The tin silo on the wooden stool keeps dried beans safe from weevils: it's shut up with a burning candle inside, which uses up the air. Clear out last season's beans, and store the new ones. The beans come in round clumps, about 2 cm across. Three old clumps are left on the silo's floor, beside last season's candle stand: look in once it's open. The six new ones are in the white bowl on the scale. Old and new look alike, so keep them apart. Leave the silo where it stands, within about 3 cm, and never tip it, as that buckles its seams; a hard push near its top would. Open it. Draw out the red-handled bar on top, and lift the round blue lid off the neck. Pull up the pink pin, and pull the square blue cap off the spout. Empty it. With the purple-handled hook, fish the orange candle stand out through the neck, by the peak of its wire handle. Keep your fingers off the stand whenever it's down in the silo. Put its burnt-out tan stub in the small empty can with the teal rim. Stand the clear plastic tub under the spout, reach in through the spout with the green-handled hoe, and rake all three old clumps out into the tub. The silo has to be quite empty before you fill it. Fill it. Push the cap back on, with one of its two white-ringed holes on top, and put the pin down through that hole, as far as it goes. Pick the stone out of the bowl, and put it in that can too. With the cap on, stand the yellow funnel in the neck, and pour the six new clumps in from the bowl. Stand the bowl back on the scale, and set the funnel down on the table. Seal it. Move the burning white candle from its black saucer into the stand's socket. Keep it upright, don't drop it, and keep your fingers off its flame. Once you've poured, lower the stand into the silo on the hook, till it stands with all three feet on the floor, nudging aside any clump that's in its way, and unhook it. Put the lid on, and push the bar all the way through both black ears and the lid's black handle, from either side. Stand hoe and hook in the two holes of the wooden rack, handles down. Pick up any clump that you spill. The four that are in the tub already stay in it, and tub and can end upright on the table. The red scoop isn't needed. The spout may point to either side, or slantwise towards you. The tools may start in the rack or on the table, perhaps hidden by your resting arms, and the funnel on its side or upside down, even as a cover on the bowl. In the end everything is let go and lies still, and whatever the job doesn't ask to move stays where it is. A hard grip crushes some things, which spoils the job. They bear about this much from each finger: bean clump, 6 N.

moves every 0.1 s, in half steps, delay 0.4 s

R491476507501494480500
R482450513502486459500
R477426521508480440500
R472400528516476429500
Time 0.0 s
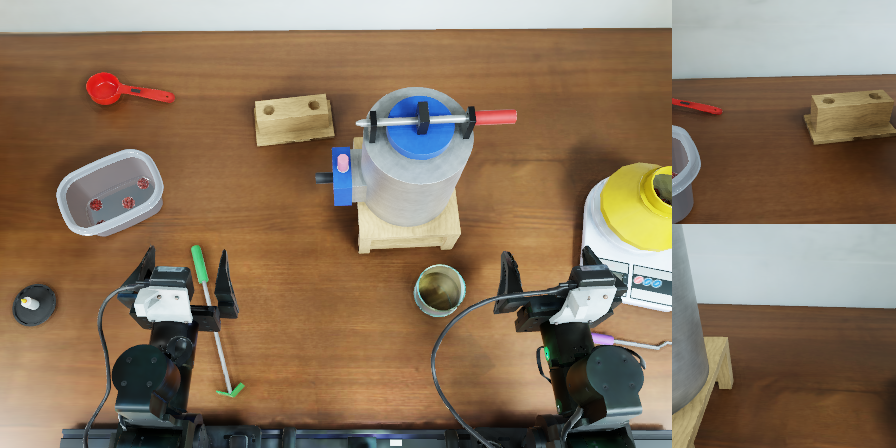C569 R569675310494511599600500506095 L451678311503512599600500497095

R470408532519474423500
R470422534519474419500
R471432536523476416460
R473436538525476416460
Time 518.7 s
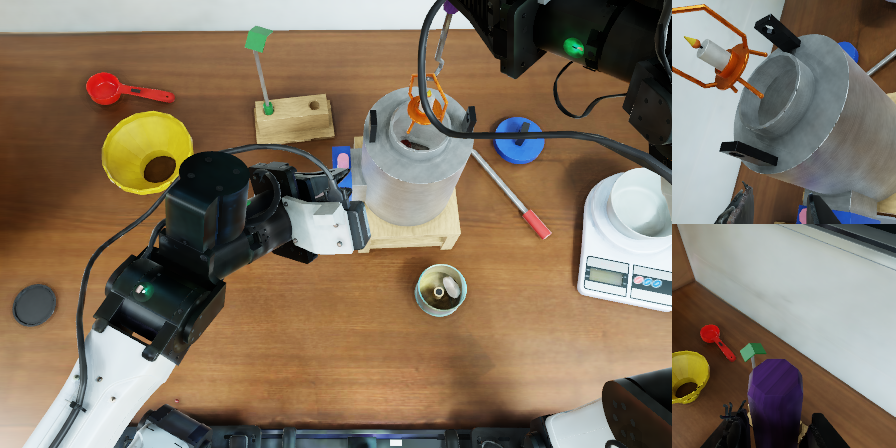C569 R527597349435535567572502569015 L504643320570540559522566428022

R502504484
R502508484
R502512486
R502510486
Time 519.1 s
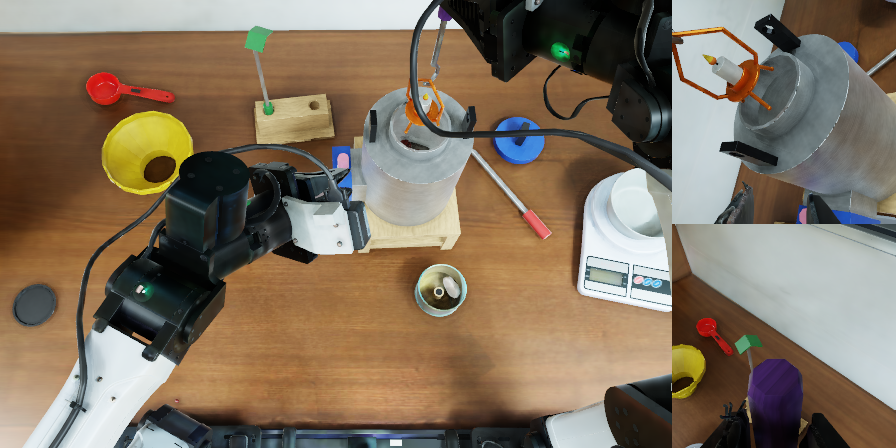C569 R527602350435536567573502569015 L504643320570540559522566428022

R500504488
R500498488
R500496488
R500496488
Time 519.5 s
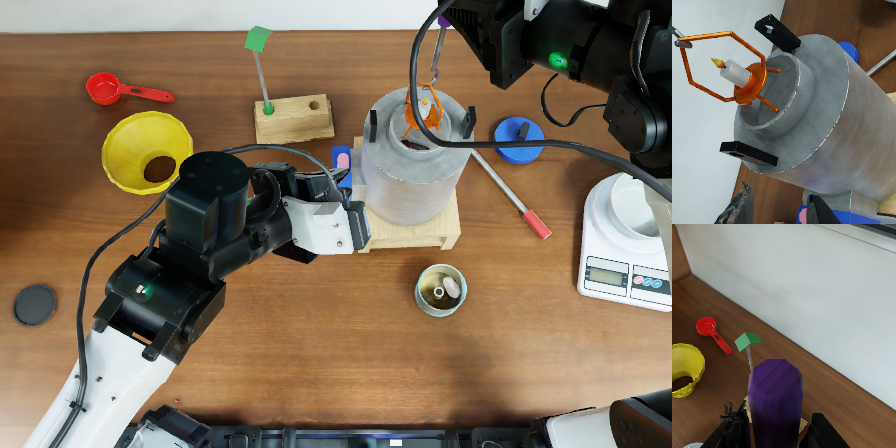C569 R527604350435536567573502569015 L504643320570540559522566428022

R500496488
R500496488
R499498490
R499498492
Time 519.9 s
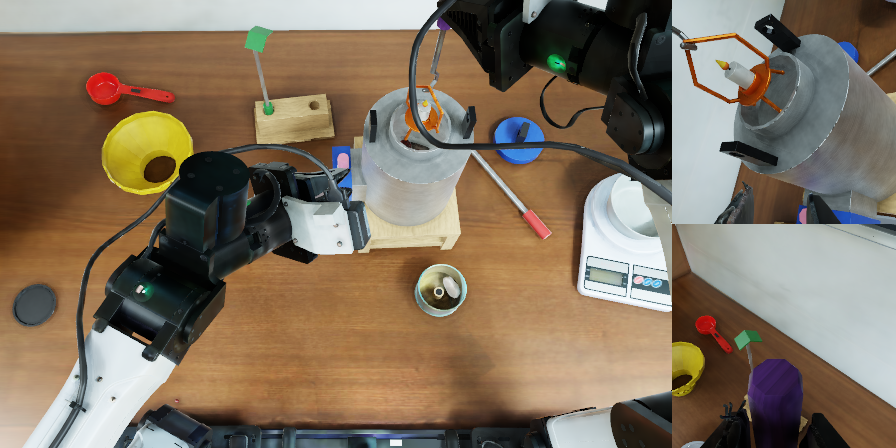C569 R527604350436536567573502569015 L504643320570540559522566428022

R499498492
R499498492
R499498492
R499500492
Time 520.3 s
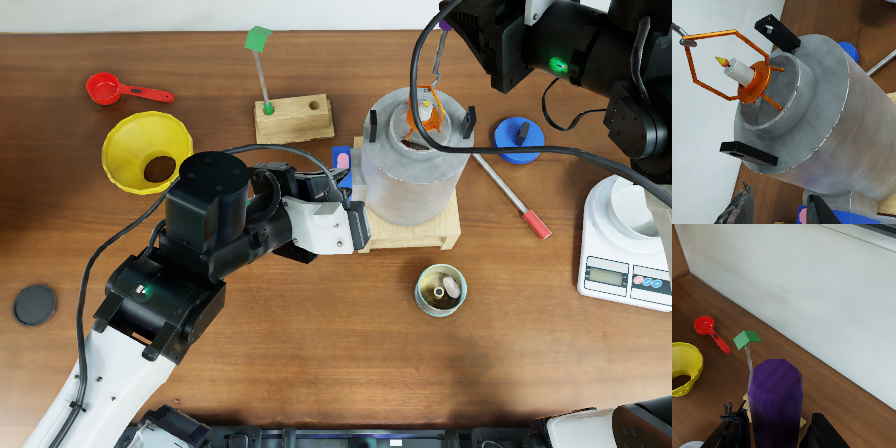C569 R528604349436536568573501569015 L504643320570540559522566428022

R499498492
R499498492
R497498494
R497498494
R497498492
R497498492
R497498494
R497498494
R497498494
R497498494
R497498494
R497498494
R499500494
R500500498
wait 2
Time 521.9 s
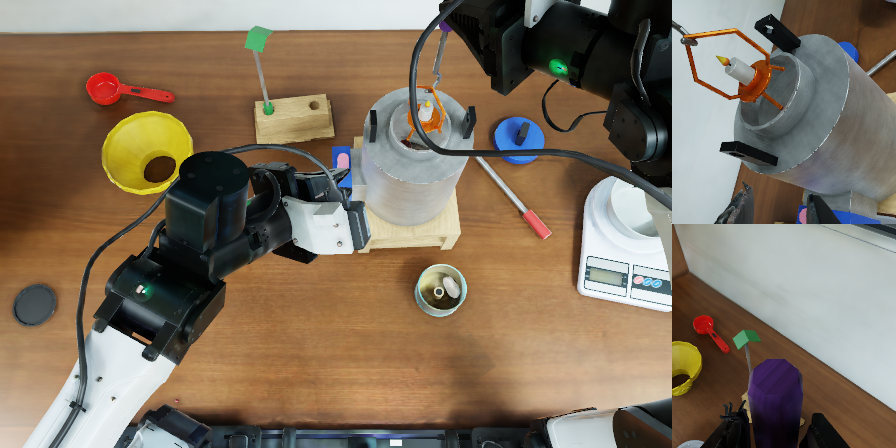C569 R527604349436536568573500569015 L504643320570540559522566428022

hold
R498516502
R498528502
R500540500
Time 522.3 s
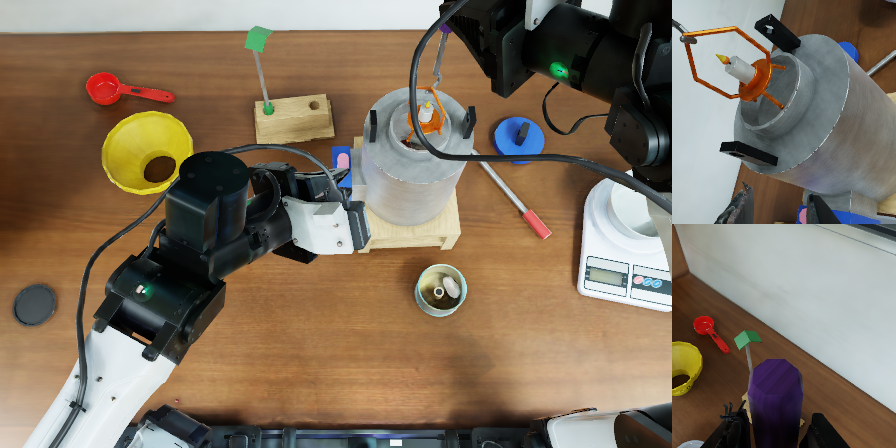C569 R528604348436536568573500569015 L504643320570540559522566428022

R500542498
R499540496
R499540496
R500540498
R500540498
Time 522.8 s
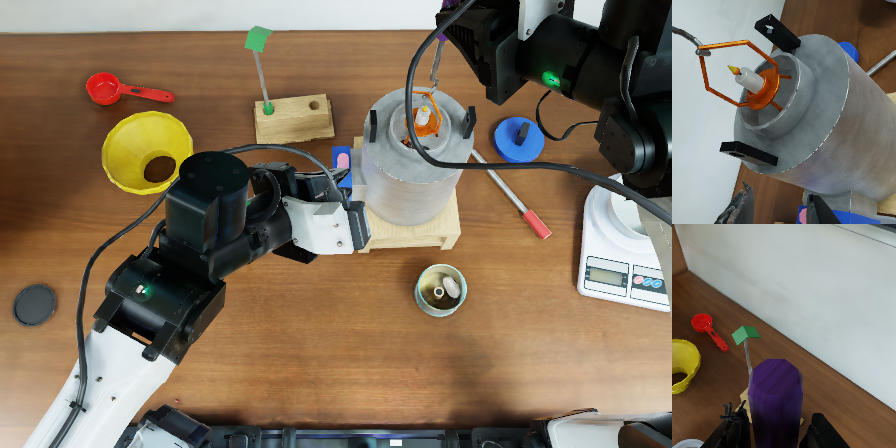C569 R527609349436535568573500569015 L504643320570540559522566428022

R500542498
R500540498
R500540498
R500540498
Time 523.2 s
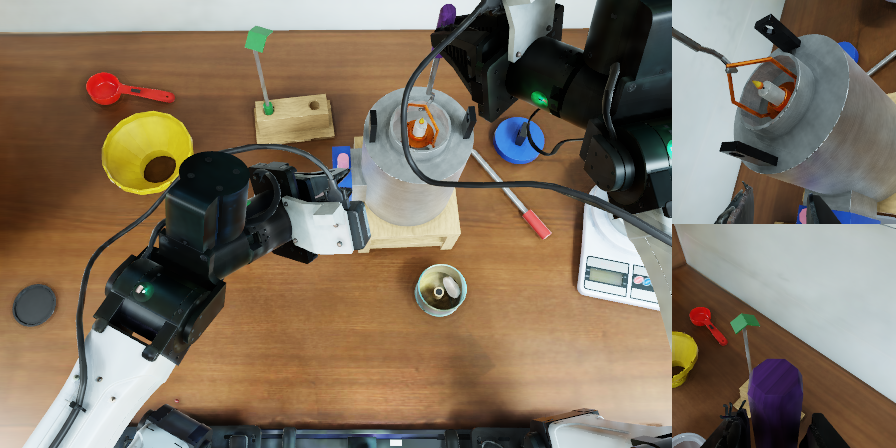C569 R527615348436535568573499569015 L504643320570540559522566428022

R500540498
R500538498
R499534496
R497530494
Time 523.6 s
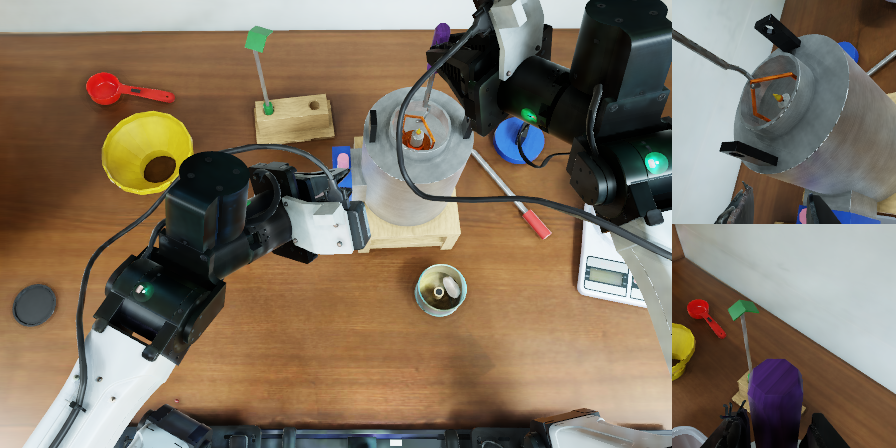C569 R527622348436535568573499569015 L504643320570540559522566428022

R497528494
R497528494
R497530496
R495530497
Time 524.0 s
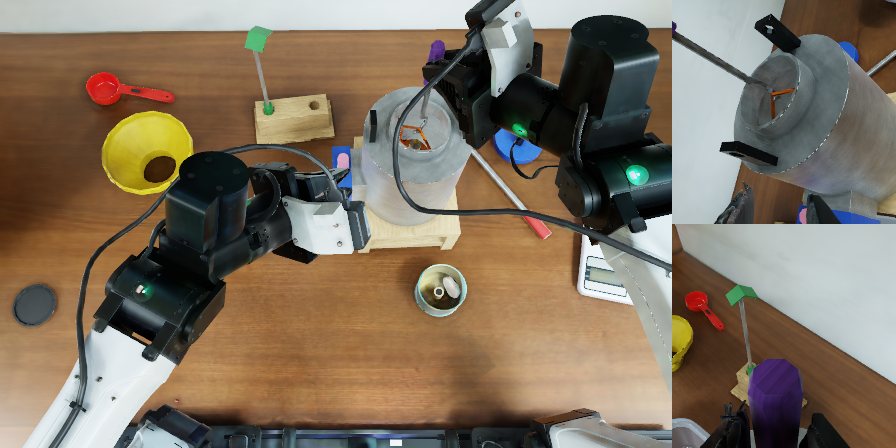C569 R527628348436536568573499569015 L504643320570540559522566428022

R497530496
R497528496
R499526496
R500524498
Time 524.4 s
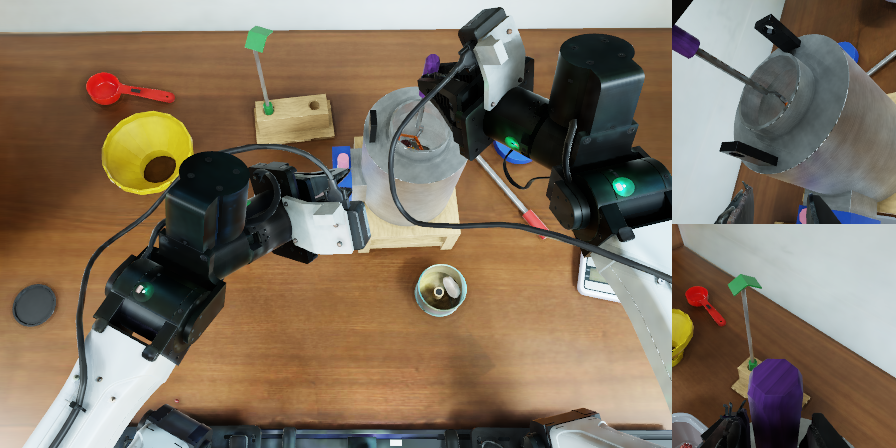C569 R526632347436535568572499569015 L504643320570540559522566428022

R502524498
R500526500
R500524500
R500524500
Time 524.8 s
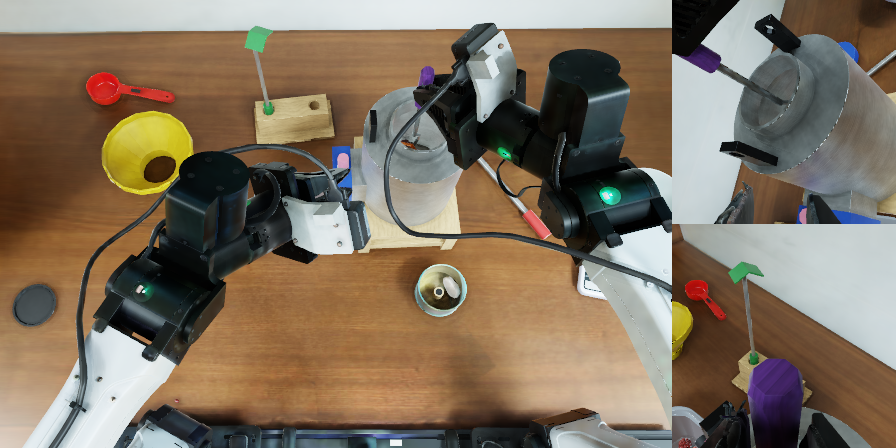C569 R525637347436535568572499569015 L504643320570540559522566428022

R500522498
R502522498
R502520498
R502518500
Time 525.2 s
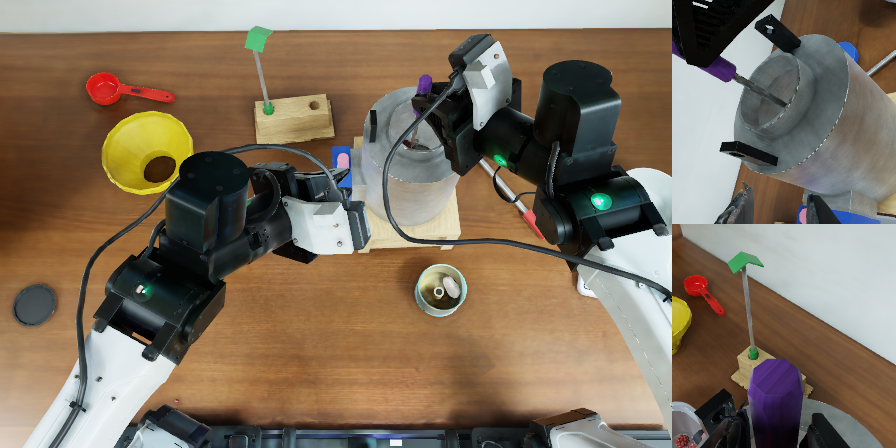C569 R525640347435535568572499569015 L504643320570540559522566428022

R502518500
R502518500
R502514500
R502510500
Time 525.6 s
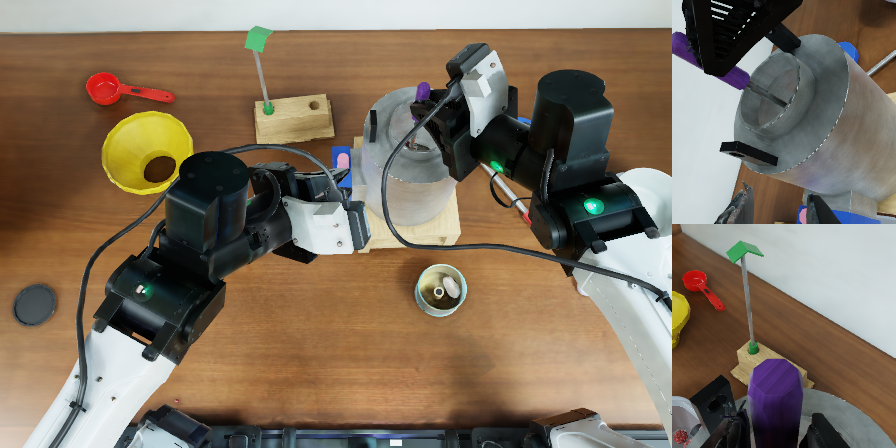C569 R525643346436536568572499569015 L504643320570540559522566428022

R502508500
R502508500
R502508500
R502508500
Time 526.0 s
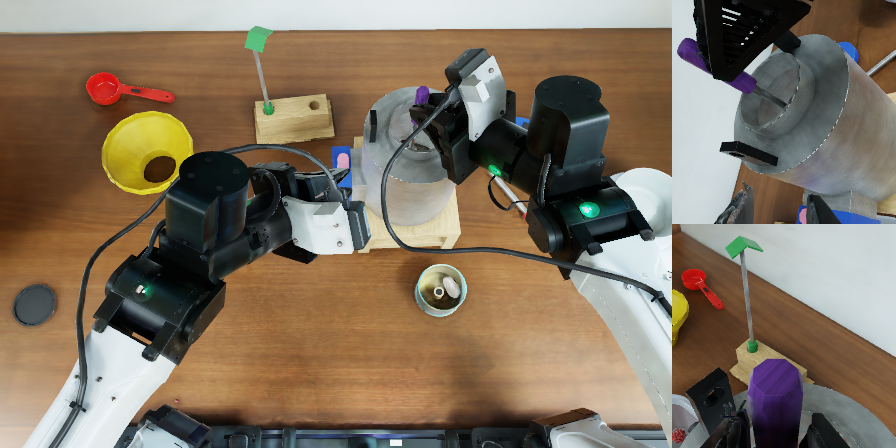C569 R525645346435535568572498569015 L504643320570540559522566428022

R502508500
R502508500
R502506500
R500504502
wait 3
R503506504
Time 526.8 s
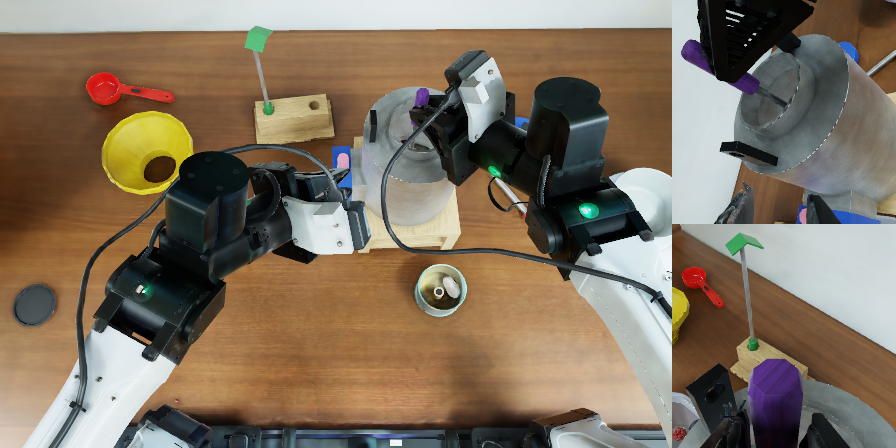C569 R525645346436535568572499569015 L504643320570540559522566428022

R507512507
R509516509
R512520510
R512522510
R514524514
R514526514
R514524516494498499490
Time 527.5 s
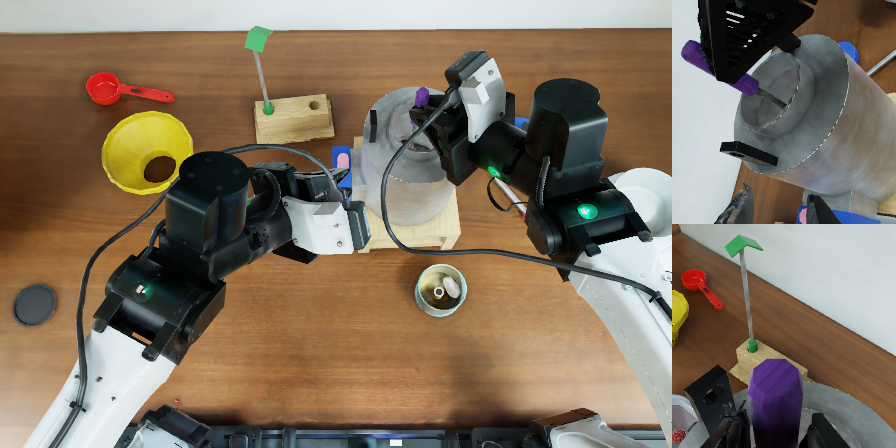C569 R525646346435535568572499569015 L504643320570540559522566428022

R513524518494496499490
R515522520494496499490
R510516515
R506508511
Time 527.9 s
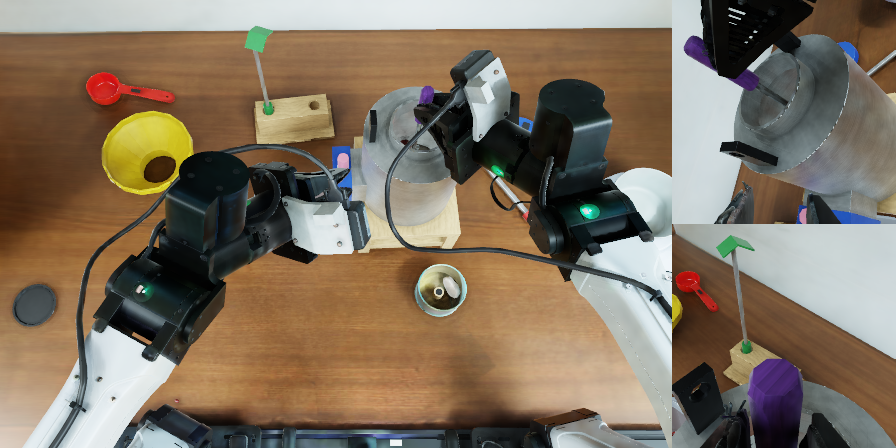C569 R527646348436534569573499568015 L504643320570540559522566428022

R501504508
R501504510
R501504510
R503504510
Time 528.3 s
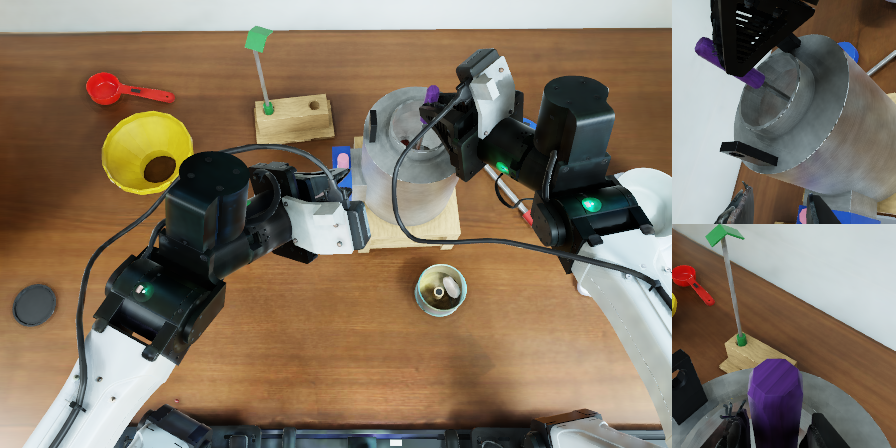C569 R529648349436535568573500568015 L504643320570540559522566428022

R503490510
R503476510
R502458512
R502442516506496499490
R502442514506496499490
R502446514
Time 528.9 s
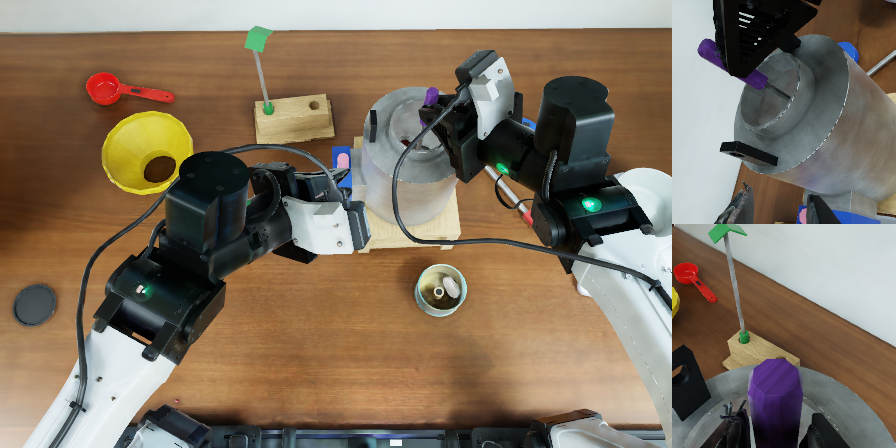C569 R529649348436538567573502568015 L504643320570540559522566428022

R502448512
R499448510
R497448508
R495448507
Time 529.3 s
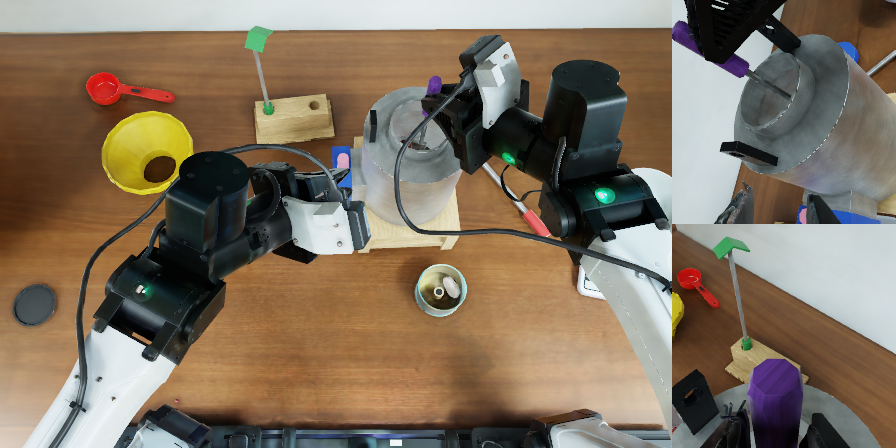C569 R529641348436537567573501569015 L504643320570540559522566428022

R491446505
R488444504
R488442504
R486440504
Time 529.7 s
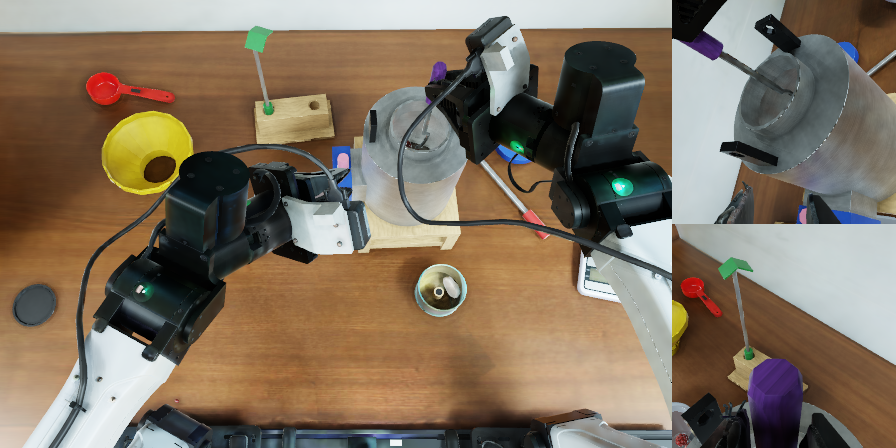C569 R529634348436537568573501569015 L504643320570540559522566428022

R491436507
R493434511
R496432513
R496434513
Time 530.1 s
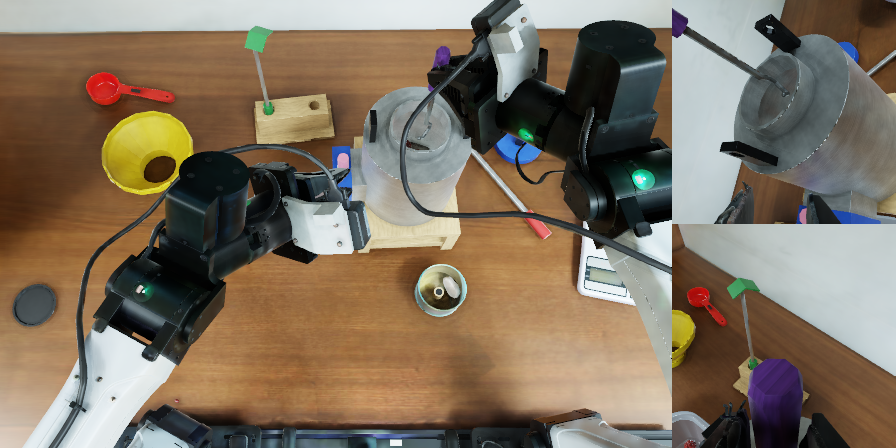C569 R528625346435536567572500569015 L504643320570540559522566428022

R496456513
R496476513
R495496511
R496500513
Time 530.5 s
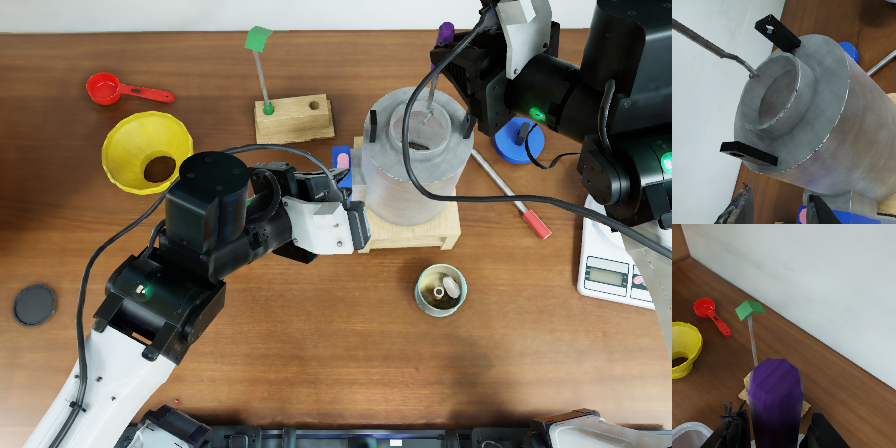C569 R527615346435536567572500569015 L504643320570540559522566428022

R495500511
R495498511
R495496511
R495498511
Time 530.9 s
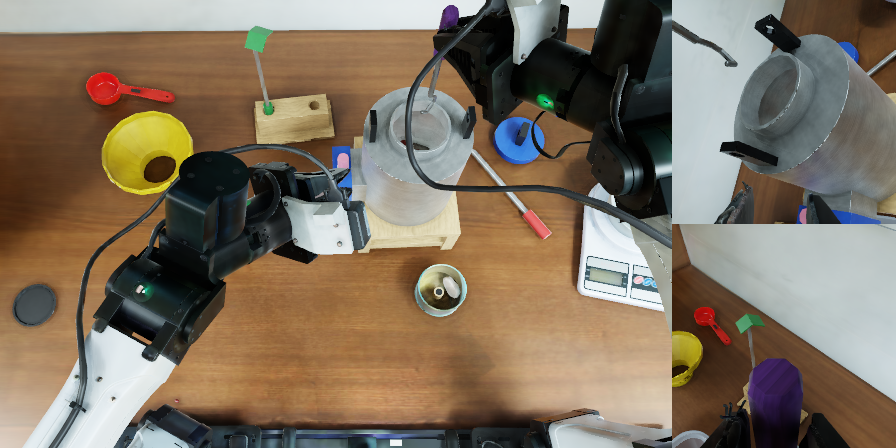C569 R527612347435535568572500569015 L504643320570540559522566428022

R495496511
R495496509
R497496508
R497496508
R497496510
R497496510
R497496510
R497496510
R497496510
R497496510
R497496510
R497498508
R499500504
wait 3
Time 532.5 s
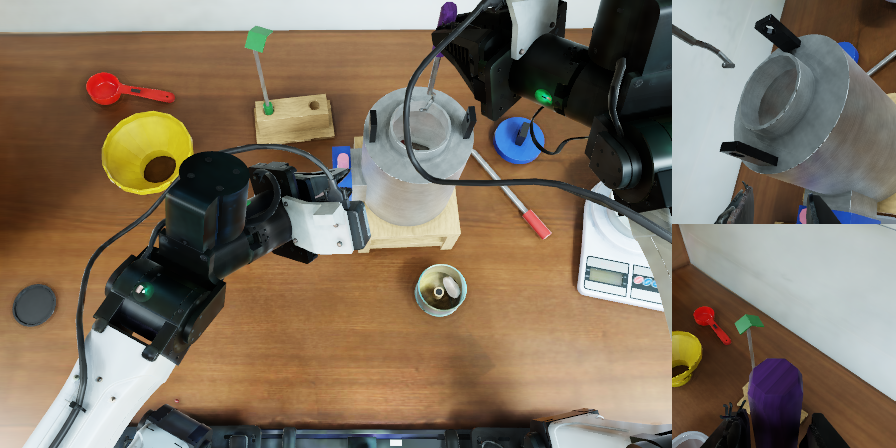C569 R527612348435536567572500569015 L504643320570540559522566428022

R515480478494518501490
R530464457488534500490
R555470430492546497490 L518496528486488502500
R578474408503554495490 L534492556472474504500
R589506401505552493490 L548490582460460506500
R588552407499548492490 L547494590454450506500
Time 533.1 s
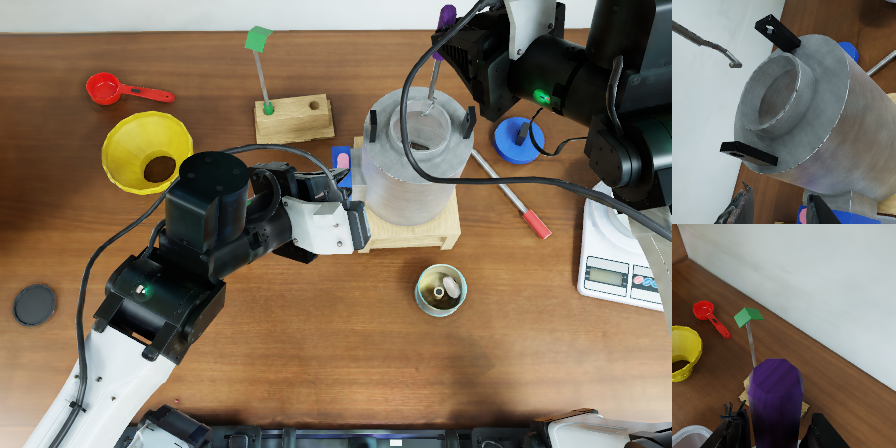C569 R527614346440543567575504565015 L504643320570540559522566428022

R581590428493542493490 L541496589454444504500
R574608437493536493490 L536498586454440504500
R569608442497530496490 L533506580454438502540
R564602440500524498490 L533510576456438502540
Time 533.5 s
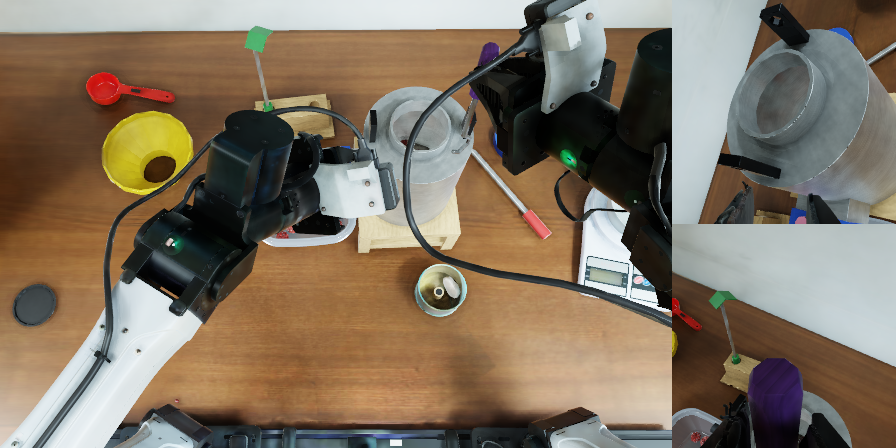C569 R538611329457541581588500547015 L511643330560556557528552419022

R556594450500520502490 L527516565462444499540
R545586459500516502490 L524516557467450497534
R531560479498512502490 L515510536479466497523
R519538493498508500490 L513504522491478495507
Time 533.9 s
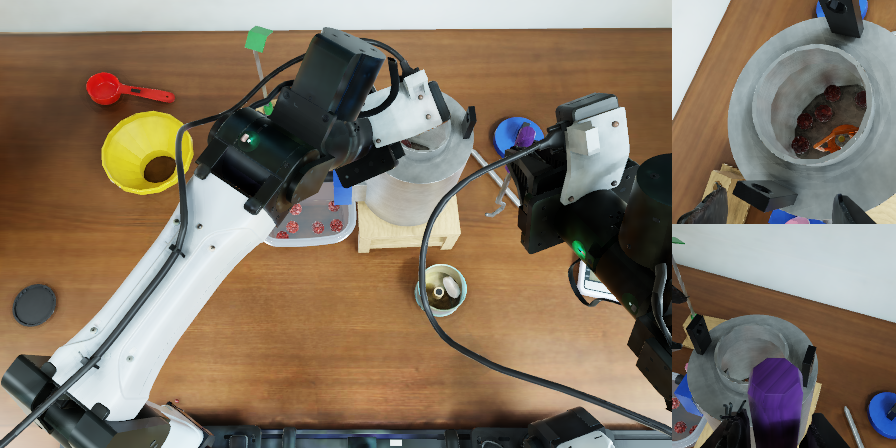C569 R548627317470544585594498534015 L517644341540576552548532418061

R512520502 L505502509498488498500
R511522505 L505502503500494500500
R511520505 L505508503
R508520503 L504510501
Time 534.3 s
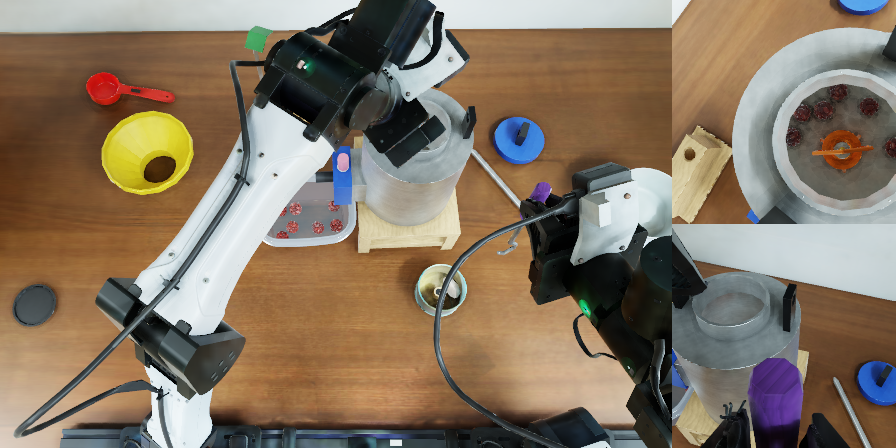C569 R553634311474542587596499529015 L520646348531583547563520425094

R506520503 L504510501
R506520503 L504510501
R506520503 L504510501
R506520503 L504510501
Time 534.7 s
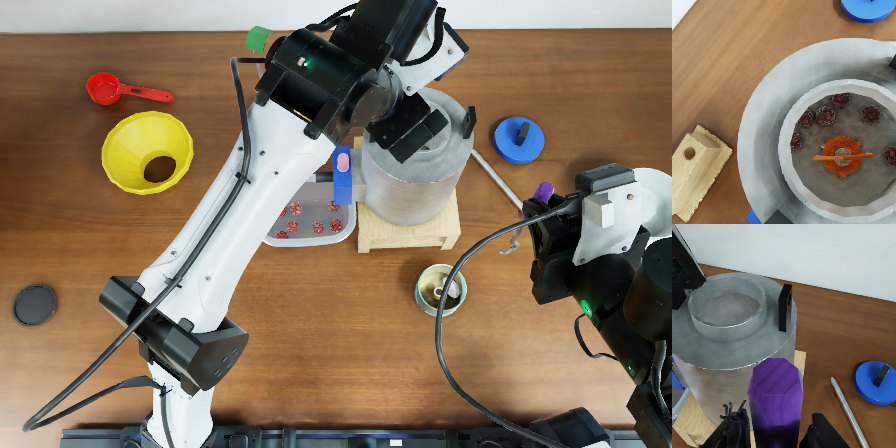C569 R553635311474542587596499529015 L519645348531582548564519426094

R506520503 L504510501
R508516501 L504510501
R506506501 L502508502
R504502499 L502504502
L502504502
L502504502
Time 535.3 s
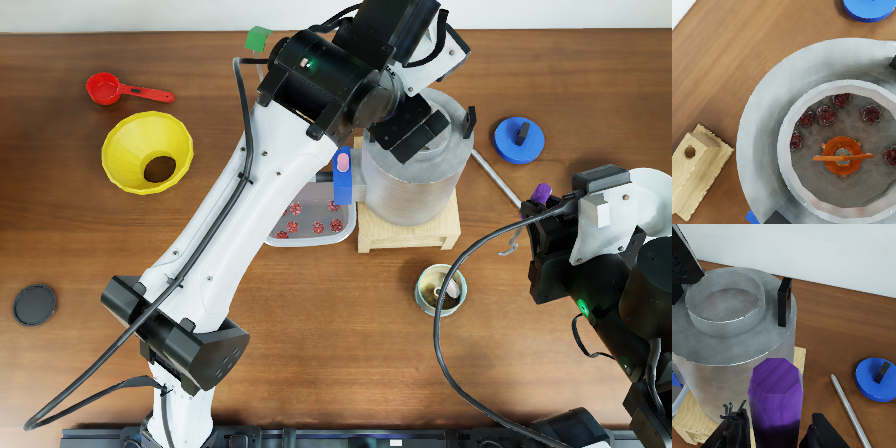C569 R554637311475543587596499528015 L520646348530582548565520426094

hold
hold
hold
hold
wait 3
